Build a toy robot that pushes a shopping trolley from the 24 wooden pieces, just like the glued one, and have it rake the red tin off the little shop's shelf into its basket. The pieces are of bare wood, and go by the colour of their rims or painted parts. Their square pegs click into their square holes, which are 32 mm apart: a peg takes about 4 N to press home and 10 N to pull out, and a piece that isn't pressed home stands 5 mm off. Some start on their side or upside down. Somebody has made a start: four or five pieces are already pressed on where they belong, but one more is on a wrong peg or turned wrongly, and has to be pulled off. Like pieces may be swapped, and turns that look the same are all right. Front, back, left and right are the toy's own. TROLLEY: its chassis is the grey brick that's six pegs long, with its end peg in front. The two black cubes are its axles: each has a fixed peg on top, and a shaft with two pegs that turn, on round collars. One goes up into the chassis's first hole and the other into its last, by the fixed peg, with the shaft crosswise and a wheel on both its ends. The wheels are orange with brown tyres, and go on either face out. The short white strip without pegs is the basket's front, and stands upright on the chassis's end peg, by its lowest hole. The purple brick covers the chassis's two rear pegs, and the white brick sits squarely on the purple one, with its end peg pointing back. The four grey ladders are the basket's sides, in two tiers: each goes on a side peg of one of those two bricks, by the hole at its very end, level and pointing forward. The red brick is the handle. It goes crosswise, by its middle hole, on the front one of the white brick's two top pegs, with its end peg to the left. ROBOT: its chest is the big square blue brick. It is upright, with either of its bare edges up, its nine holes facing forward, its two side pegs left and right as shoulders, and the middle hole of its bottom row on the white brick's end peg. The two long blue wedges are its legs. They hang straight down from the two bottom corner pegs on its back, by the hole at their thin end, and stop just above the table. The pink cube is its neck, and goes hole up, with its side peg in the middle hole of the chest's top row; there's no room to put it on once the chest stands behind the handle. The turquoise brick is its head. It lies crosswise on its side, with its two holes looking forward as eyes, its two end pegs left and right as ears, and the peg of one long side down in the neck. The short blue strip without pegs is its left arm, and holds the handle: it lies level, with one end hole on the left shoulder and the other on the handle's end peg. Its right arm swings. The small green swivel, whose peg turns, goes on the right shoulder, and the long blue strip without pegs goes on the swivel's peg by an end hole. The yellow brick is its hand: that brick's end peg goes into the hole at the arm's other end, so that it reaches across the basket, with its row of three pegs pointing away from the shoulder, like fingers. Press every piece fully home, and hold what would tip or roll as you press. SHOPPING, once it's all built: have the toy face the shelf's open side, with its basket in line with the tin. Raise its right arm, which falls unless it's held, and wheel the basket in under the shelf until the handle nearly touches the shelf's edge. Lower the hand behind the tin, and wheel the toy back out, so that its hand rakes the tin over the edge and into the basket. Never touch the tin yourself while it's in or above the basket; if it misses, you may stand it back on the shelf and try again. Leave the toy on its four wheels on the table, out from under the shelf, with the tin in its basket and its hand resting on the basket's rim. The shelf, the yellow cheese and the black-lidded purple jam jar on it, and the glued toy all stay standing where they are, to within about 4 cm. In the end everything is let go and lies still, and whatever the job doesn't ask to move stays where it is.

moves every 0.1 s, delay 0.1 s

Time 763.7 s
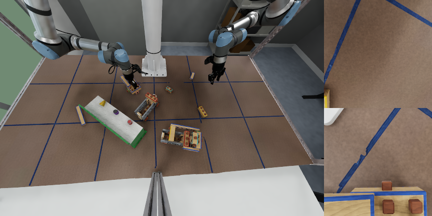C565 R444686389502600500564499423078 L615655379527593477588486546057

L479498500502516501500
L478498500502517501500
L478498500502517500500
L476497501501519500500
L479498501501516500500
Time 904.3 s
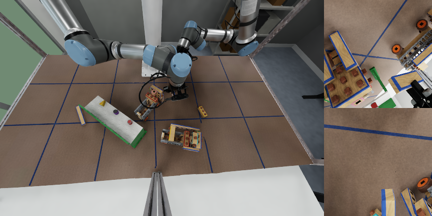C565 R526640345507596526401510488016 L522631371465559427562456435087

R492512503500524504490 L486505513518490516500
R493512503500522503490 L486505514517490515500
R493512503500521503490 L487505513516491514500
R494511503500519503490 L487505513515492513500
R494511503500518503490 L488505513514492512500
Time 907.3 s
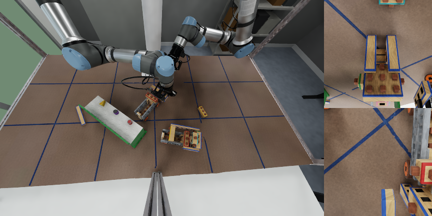C565 R518651346513598517418501557016 L514634381459571442581500442087

R499503503
R500503503
R500503502
R500502502
R500502501
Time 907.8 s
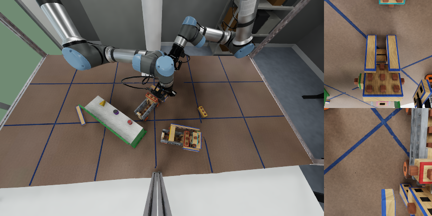C565 R518651346513598517418501558016 L514634381459571442581500442087

hold
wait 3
L498505496
L495509493
L493513490
L490515489
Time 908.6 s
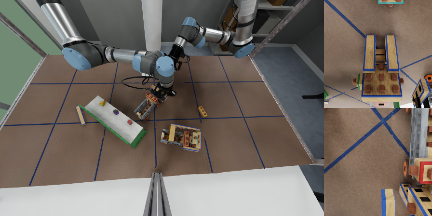C565 R518652347513598517418501558016 L514635379459570442582500442087

L490517488
L489518487
L489518487
L489518487
L489518487
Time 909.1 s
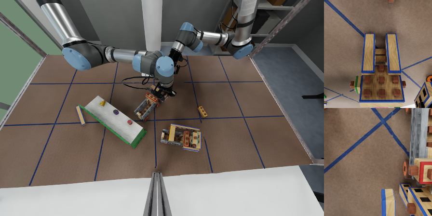C565 R518652346513598517418500558016 L511641375459570442582500442087

L489518487
L489518487
L489518487
L491515490
L491514490
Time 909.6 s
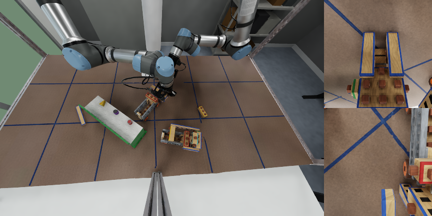C565 R518652346513598517418500558016 L508646371459571442582500442087

L491514490
L491514490
L491514490
L492513491
L492512492500501500500
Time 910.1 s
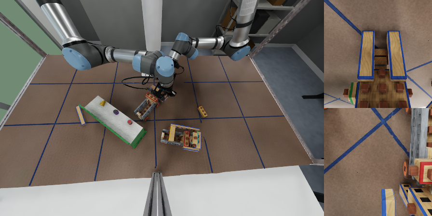C565 R518652346513598517418501558016 L506650368459571442582500442087

L493511493
L494508495
L495507495
L495506496
L495506496
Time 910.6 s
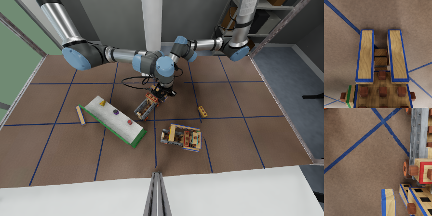C565 R518652346513598517418500558016 L504653366459570442581499442087

L495506496
L495506496
L495506497
L495505497
L496505498
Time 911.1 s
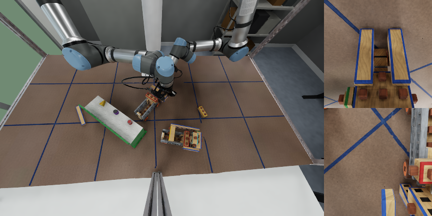C565 R518652346513598517418501558016 L503655364459570442581499442087

L496504498
L497503498
L497503499
L497503499
L497503499
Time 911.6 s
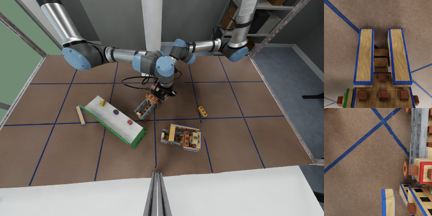C565 R518652346513598517418501558016 L503656363459570442581499442087

L496503499
L496503498
L496503498
L497503498
L497503499
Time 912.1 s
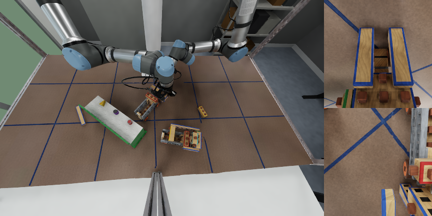C565 R518652346513598517418501558016 L502657363459570442581499442087

L497503499
L497502499
L497502500
L498501500
L498500501501501501460
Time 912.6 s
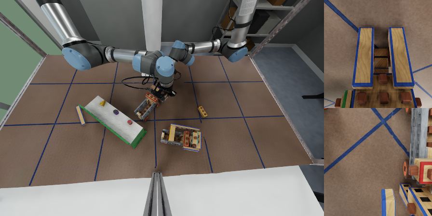C565 R518652346513598517418501558016 L502657362459570442581499442087

L498500501501501501460
L498500501501501501460
hold
L499501501500500500460
L500501501500500500460
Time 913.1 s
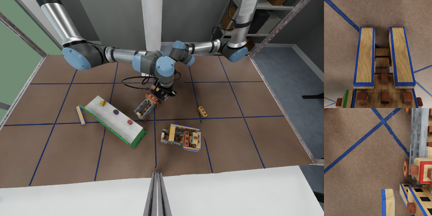C565 R518652346513598517418501558016 L501657362458570443581500441077

L500501501500500500460
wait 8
R497504497
R495509493
R493513490
R491516487
R491516487
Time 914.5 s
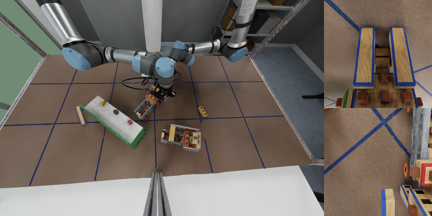C565 R517653345513598517418501558016 L501657362458570443581500441077

R490516488500501500490
R490515489
R490514490
R490513491
R491511492
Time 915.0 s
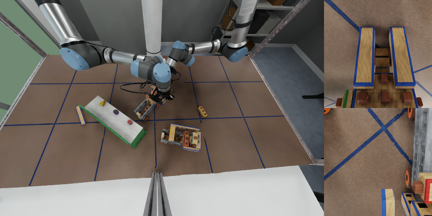C565 R514658342513598517418501558016 L501657362458570443581500441077

R492510493500501501490
R492509493
R494507495
R493506497
R493505499
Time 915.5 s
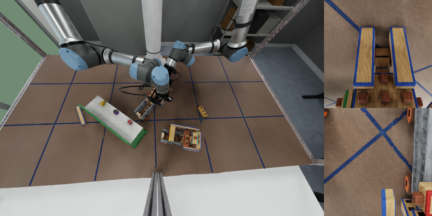C565 R513660341513598517419501558016 L501657362458570443581500441077

R492504500
R493503501
R493501501
R494501501
R494501501
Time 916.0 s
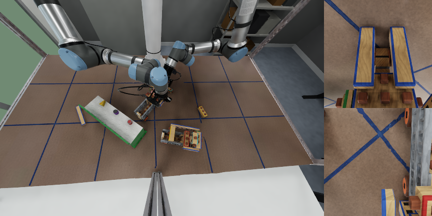C565 R511661341513598517419500558016 L501657362458570443581500441077

R494501501
R494501501
R495501501
R495501501
R496501501
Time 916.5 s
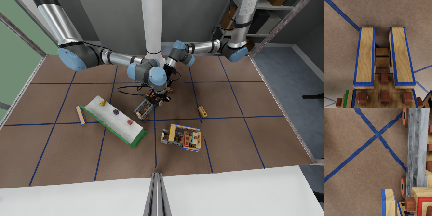C565 R510661341513598517419500558016 L501657362458570443581500441077

R496501501
R496501502
R495501502
R495501502
R495501503
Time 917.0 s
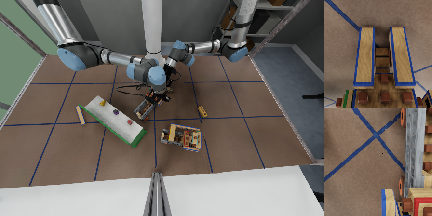C565 R509661342513598517419501559016 L501657362458570443581500441077

R496501502
R497501502
R498501501
R498501501
R499501501
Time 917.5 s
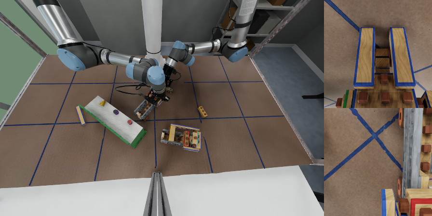C565 R508661342512598517419500559016 L501657362458570443581500441077

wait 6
R500500500501498500490
R500500500501497500490
R500501500501495500490
R501500500501494500490
R501500499500496500490
hold
R500499499
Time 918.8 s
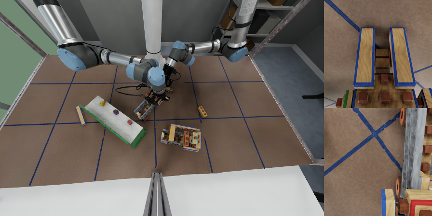C565 R508662343511598518416500554016 L501657362458570443581500441077

R499499500
hold
R498499501
R498499501
R497500502
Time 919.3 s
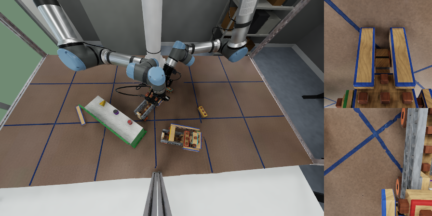C565 R508661343511598518416500554016 L501657362458570443581500441077

R497500502
R496500502
R497500502
R497500502500502500490
R498500502500503500490
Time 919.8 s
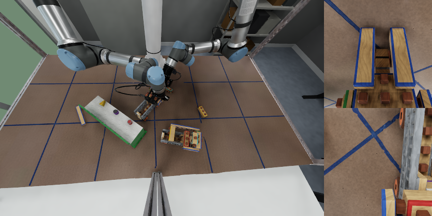C565 R507661343511598518416500554016 L501657362458570443581500441077

R498500501500504500490
R498500501500505500490
R498501501500505500490
R498501501500504500490
R499501501500503500490
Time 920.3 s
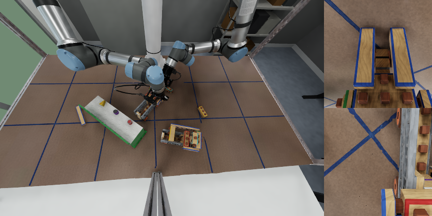C565 R506661344512598518418500558016 L501657362458570443581500441077

hold
hold
R499501501
R498501502
R497501502
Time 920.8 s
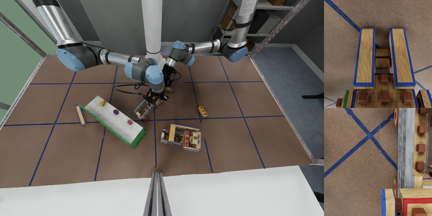C565 R506661344513598517419500559016 L501657362458570443581500441077

R497501502
R497501503
R497501503
R496501503
R496501503
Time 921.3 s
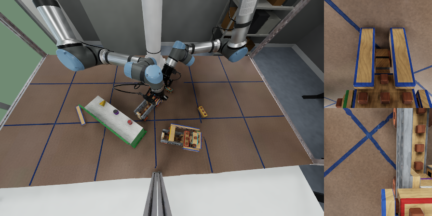C565 R505661344513598517419500559016 L501657362458570443581500441077

R496501503
R496501503
R496501503
R496501503
R496501502
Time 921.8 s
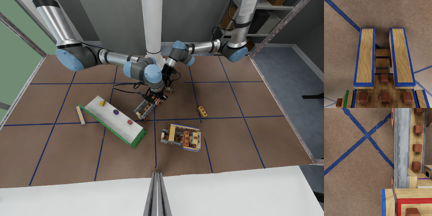C565 R505661345513598517419500559016 L501657362458570443581500441077

R497501502
R498501501
R498501501
hold
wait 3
R499501501501500500514 L501500498500500499514
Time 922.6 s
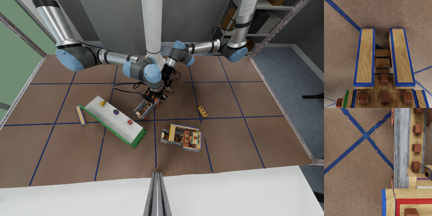C565 R504661345513598517419500559016 L501657363458570443581501441077

R499501501501500500510 L501500498500500499510
R499501501501500500510 L501500498500500499510
R499501501501500500510 L501500498500500499510
R499501500501500500510 L501499498500500500509
hold
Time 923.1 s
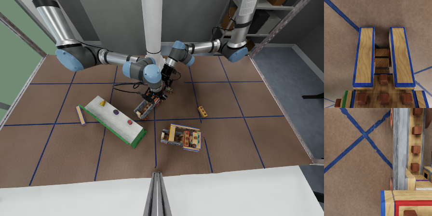C565 R504661346513598518419500559025 L501658362458571443581500441087

hold
hold
hold
R500499498
hold
hold
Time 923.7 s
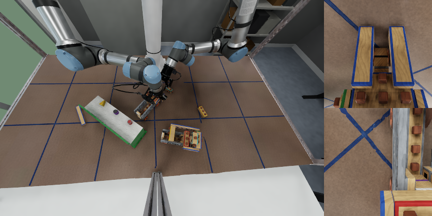C565 R504662346513597518419500559025 L501657362458571443581500441087

hold
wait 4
R499491499 L504495505
R498483497 L507489510
R496466494 L514478518501498500500
R494453491 L521470524501496499500
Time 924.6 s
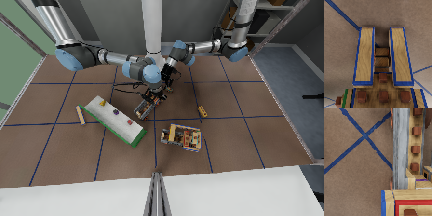C565 R503659345513598518419500559025 L502656364458571443581501441087

R494453491500500500521 L522474521502495499500
R494458492500500500521 L522480515503494499500
R495465494500500500521 L520488509503493499500
R496470495500500500521 L519493505504493499500
R496473495500500500515 L518496503504493499500
